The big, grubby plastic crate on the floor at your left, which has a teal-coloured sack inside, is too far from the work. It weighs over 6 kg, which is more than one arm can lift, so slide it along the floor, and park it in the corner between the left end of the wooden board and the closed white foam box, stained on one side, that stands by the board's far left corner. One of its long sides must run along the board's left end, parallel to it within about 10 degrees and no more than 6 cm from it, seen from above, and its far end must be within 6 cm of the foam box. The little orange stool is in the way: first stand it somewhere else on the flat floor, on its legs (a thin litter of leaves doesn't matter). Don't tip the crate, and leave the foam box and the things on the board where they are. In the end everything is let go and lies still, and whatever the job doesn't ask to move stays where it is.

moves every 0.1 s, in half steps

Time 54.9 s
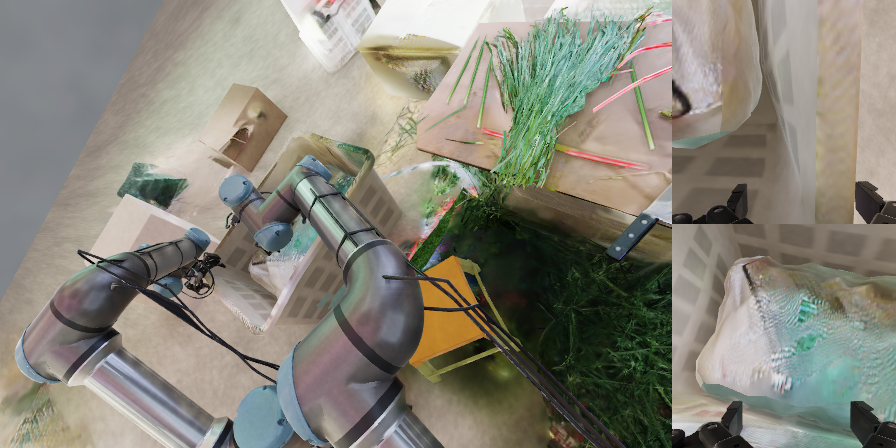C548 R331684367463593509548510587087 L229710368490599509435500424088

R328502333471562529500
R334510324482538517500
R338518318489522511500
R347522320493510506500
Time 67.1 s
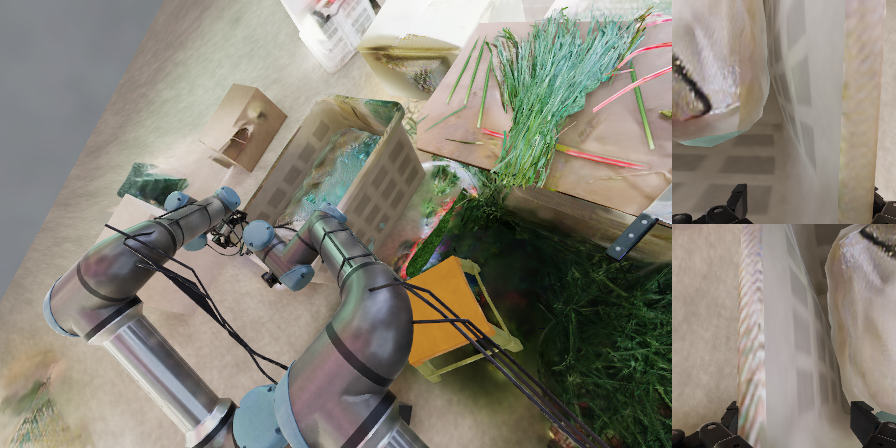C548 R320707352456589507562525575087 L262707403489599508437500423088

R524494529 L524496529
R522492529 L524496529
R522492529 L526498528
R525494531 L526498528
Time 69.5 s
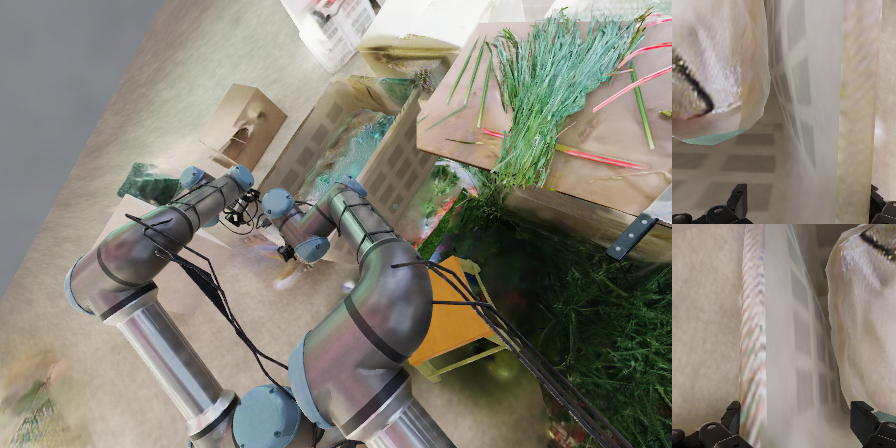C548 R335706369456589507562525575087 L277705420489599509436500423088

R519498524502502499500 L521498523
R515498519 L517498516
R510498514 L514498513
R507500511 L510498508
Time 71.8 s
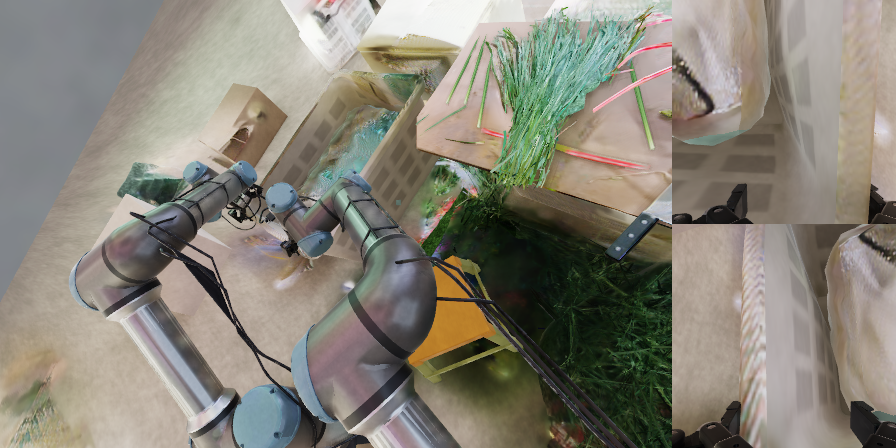C548 R338705372456589508562524574087 L280705424490599509436500423088

R518498522 L520498521
R521498525 L523498525
R522498527 L524496527
R524498527 L526496526
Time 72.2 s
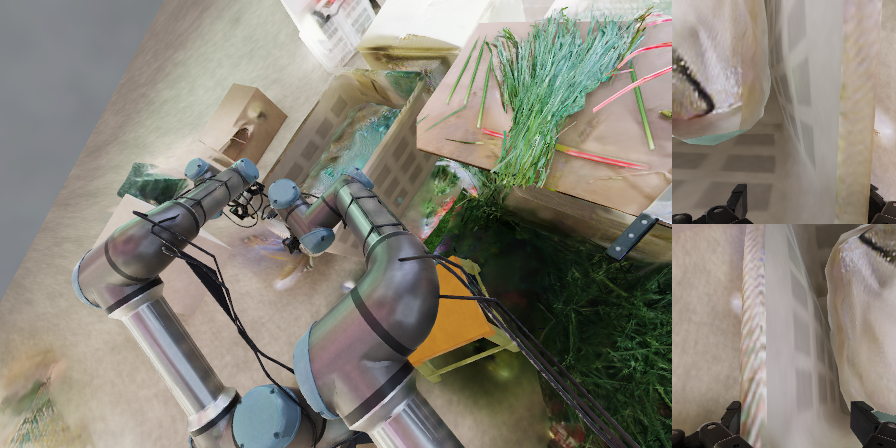C548 R340705375456589508562525574087 L282705426489599509436500423088

R524498527 L526496526
R524498527 L526496526
R524500527500502500500 L526498528
R524498527 L526498528500502500500
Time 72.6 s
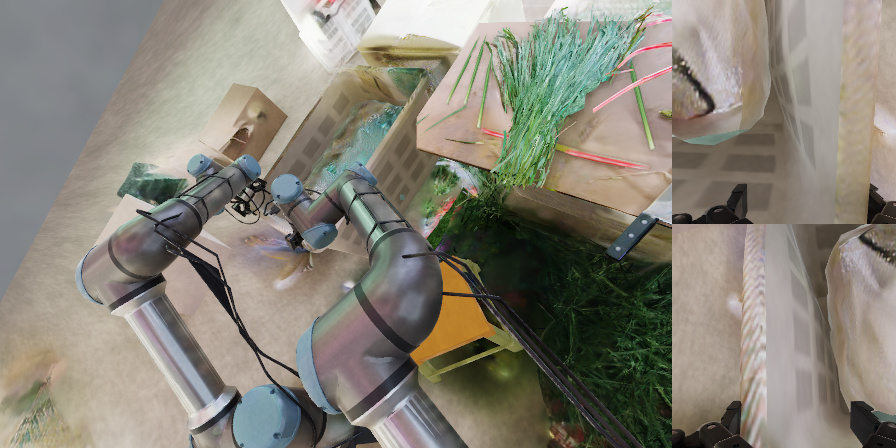C548 R342705377456589508562525574087 L284705428489599509436500423088

R524498529 L526498528
R524498529 L526498528
R524498529 L526496528
R524498527 L528496528
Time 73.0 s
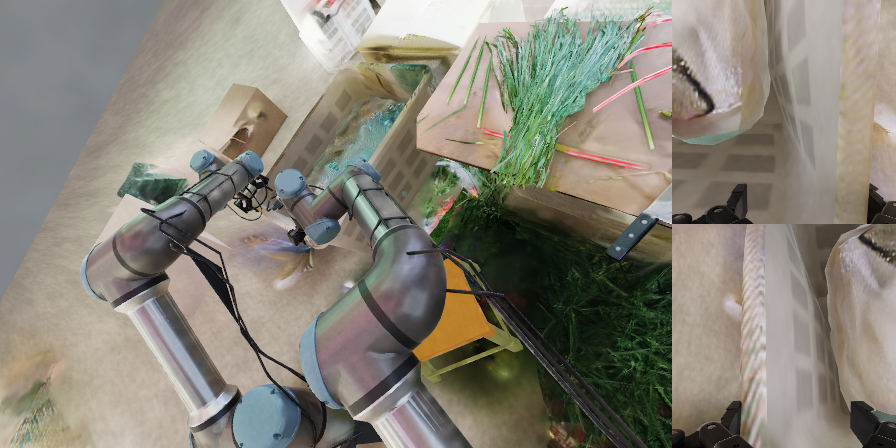C548 R344705380456589508562525574087 L286705431489599508435499424088

R524498527 L528496526
R524498527 L526496526
R524500527 L526496528
R524500527 L526496528
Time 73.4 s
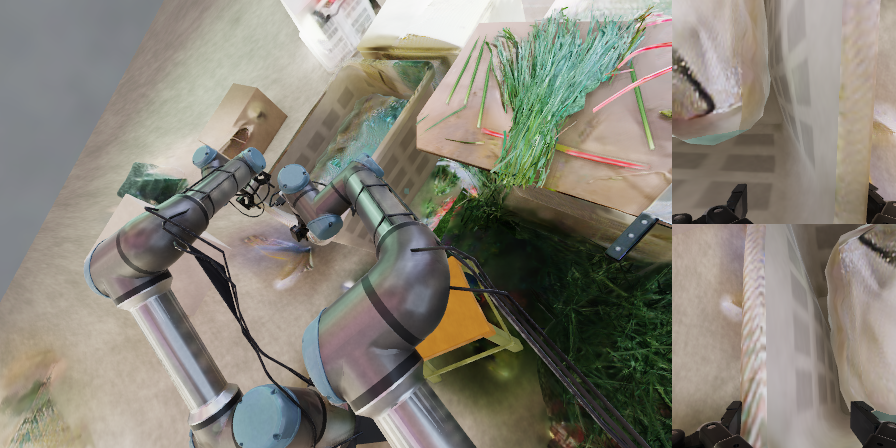C548 R347705382455589508562525574087 L289705434489599508435499424088

R524500527 L526498528
R524500527 L526496528
R526500526 L528498528
R526498526 L528498526
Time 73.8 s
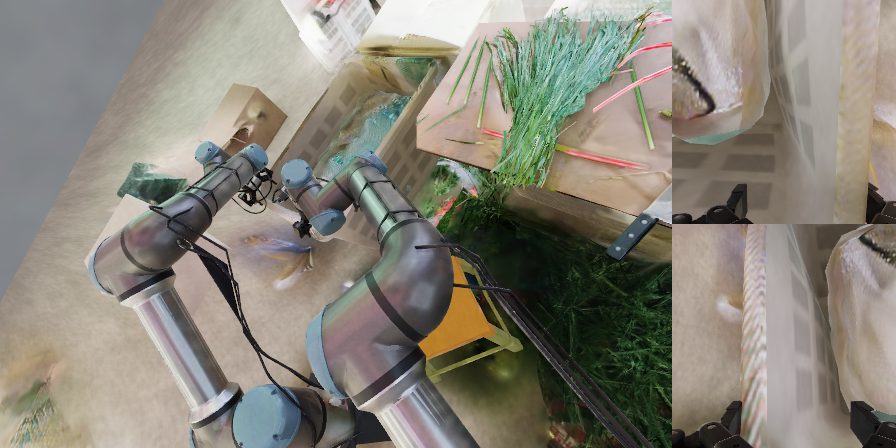C548 R349705385455589508562525574087 L291704437489599508435499424088

R526498526500502500500 L528498526502502499500
R526498526 L528496526
R524498529 L526496528
R524498529 L526496528
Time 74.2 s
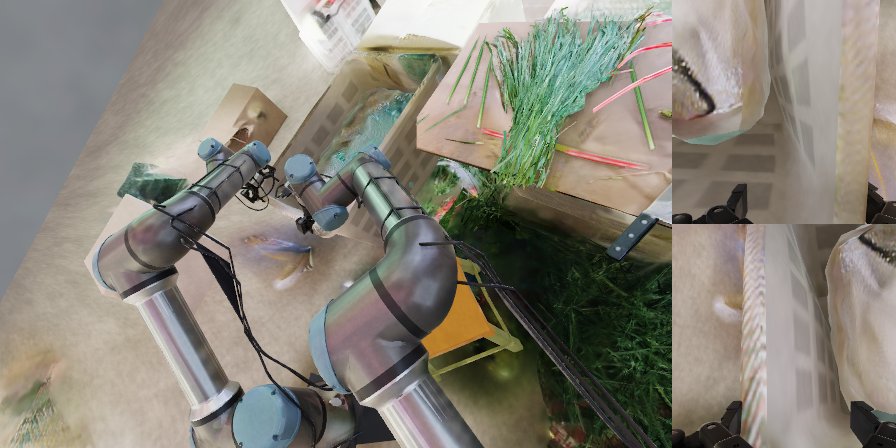C548 R352704387455589508563525574087 L294704439489599509435500424088

R524498529 L526496528
R524498529 L526496528
R524498527 L528496528
R526500526 L528496526
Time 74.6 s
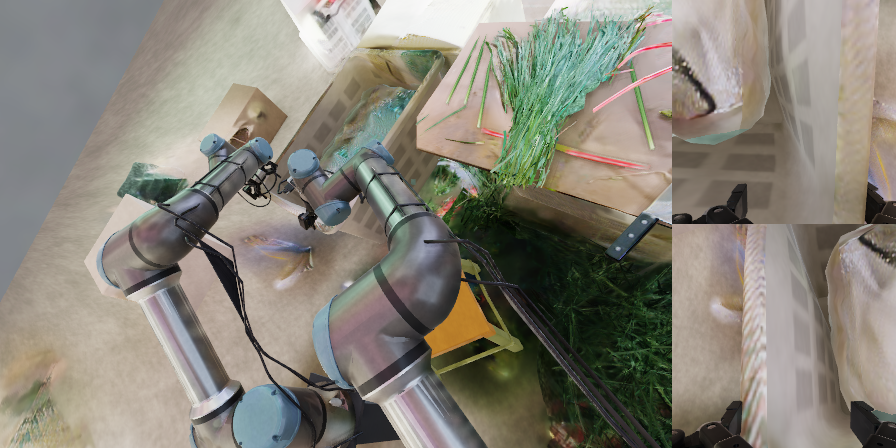C548 R354704390455589508563525574087 L296704442489599509435500424088

R523500525 L525498524
R520500521 L522498521
R517500516 L517498516
R512500513 L514498513
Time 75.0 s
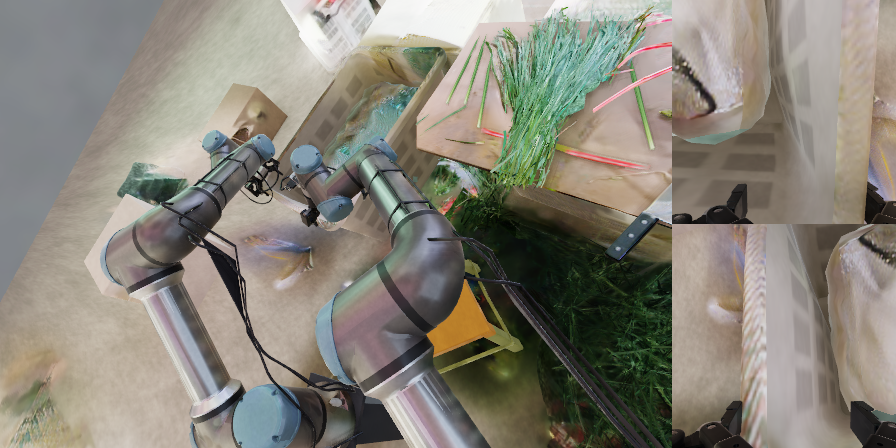C548 R356704392455589508563525574087 L298704444489599509435500424088

R509500510 L511498509
R506500507 L508498506
R506500507 L507498504
R505500505 L505498505
R505500505 L505498505
R505500505 L505498505
R505500505 L505498505
R505500505 L505498505
R505500505 L505498505
R505500505 L505498505
R505500505 L505498505
R505500505 L505498505
R497482497 L499480496
R491464490 L492464488
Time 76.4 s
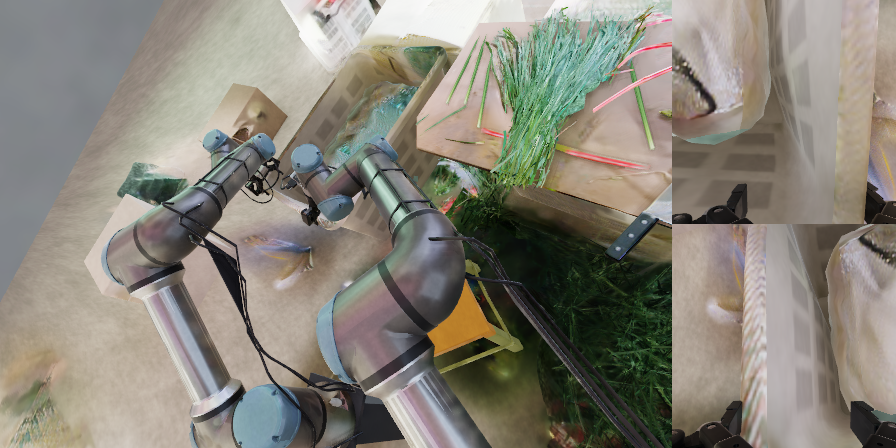C548 R356704393455589508563525574087 L299704444489599509435500424088

R488436487 L489434484
R485410483 L486410481
R485374481 L483376484
R491346484 L485348490
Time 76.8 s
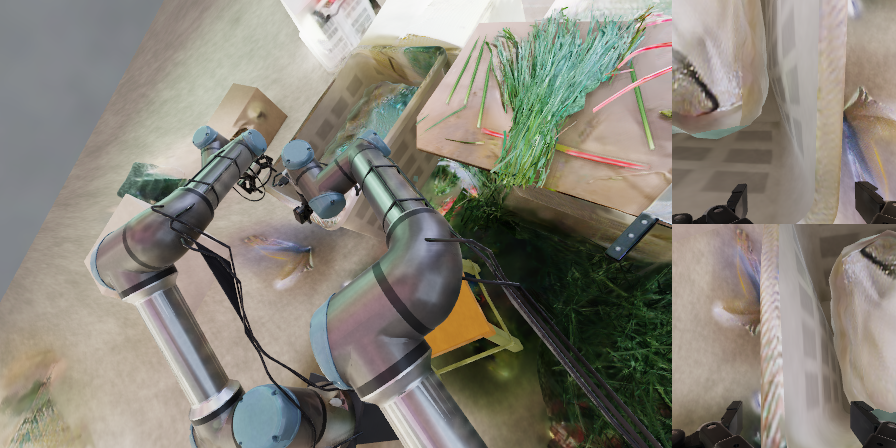C548 R355695391456589508563525573087 L298694443489599509435500424088

R502334462 L460336498
R512328439 L438332507
R519344418 L418348510
R524362404 L406364511
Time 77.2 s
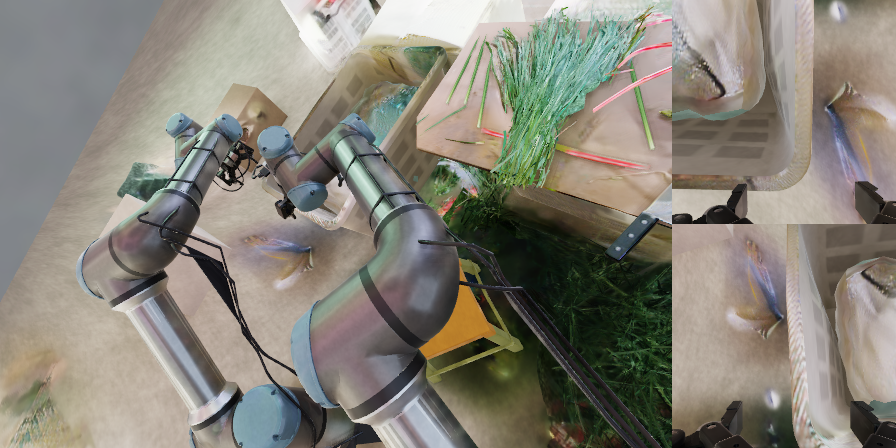C548 R356676385456589508563525573087 L291675443489599509435500424088

R523384409 L408386511
R521402416 L415406509
R515430440 L439436506
R510454460 L459460503
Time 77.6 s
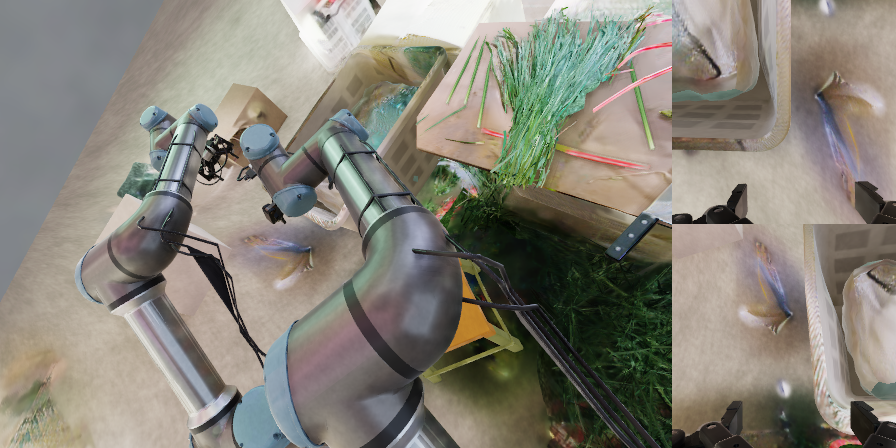C548 R359664375456589508563525573087 L281663444489599509435500424088

R506472478 L478478502
R503484487 L490490501
R500488494 L496496499
R499492496
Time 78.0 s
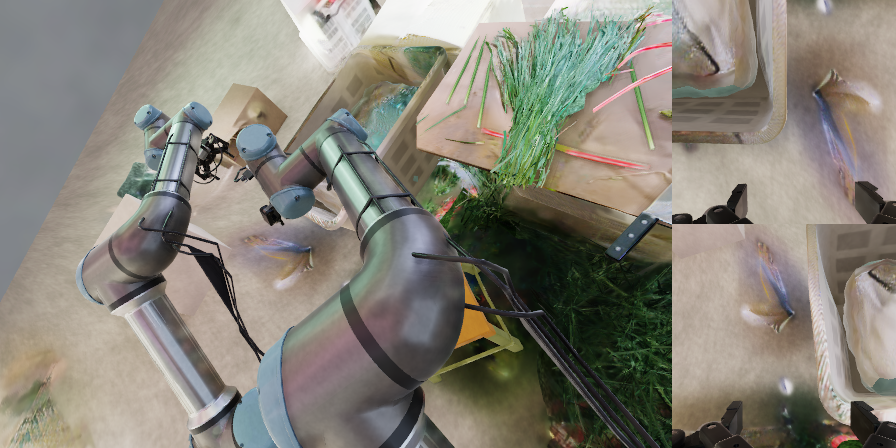C548 R359662373456589508563525573087 L279661445489599509435500424088

R498494499
R498496501
hold
hold
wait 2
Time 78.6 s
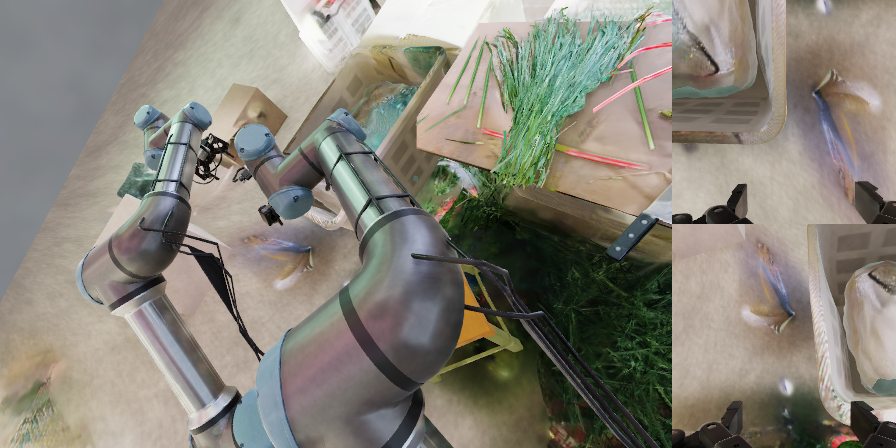C548 R359662373455589508563525574087 L279661444490599509435500424088

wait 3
R502504499
R501504498
R502504499
hold
hold
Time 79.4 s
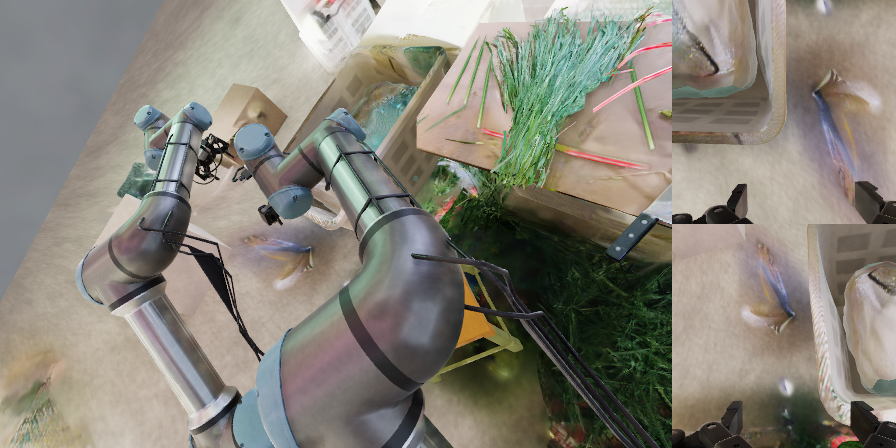C548 R359661373455589508563525574087 L279662444490599509435500424088

hold
hold
hold
hold
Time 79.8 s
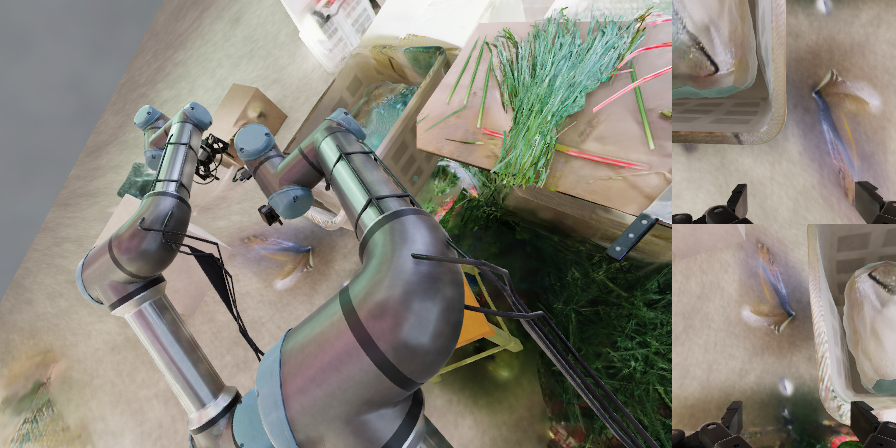C548 R359661373456589508563525574087 L279662444490599509435500424088

done
